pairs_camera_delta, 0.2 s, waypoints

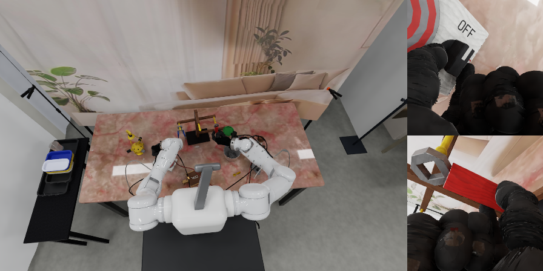R 87 -24 1474, -18 -56 80, 98 -20 8, 16, tips 17 -129 196, 10 -162 195, 8 -122 129, 21 -120 123, 32 -118 111. L -313 156 1514, 3 73 68, -92 -25 32, 27, tips -8 122 189, -8 164 191, -1 122 125, 9 123 120, 18 125 101. Camera 1426, -2 -51 -86

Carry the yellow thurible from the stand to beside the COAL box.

R: position x=-1 y=+1 z=+0 rotation rx=-0.1 ry=-0.2 rz=+0.0 grip=-16 thumb thumb_x=+0 thumb_y=+0 thumb_z=+0 middle middle_x=+0 middle_y=+0 middle_z=+0 | L: position x=+0 y=-17 z=-30 rotation rx=+6.8 ry=+4.6 rz=+10.0 grip=+3 thumb thumb_x=+1 thumb_y=+1 thumb_z=+0 index index_x=+0 index_y=-1 index_z=+0
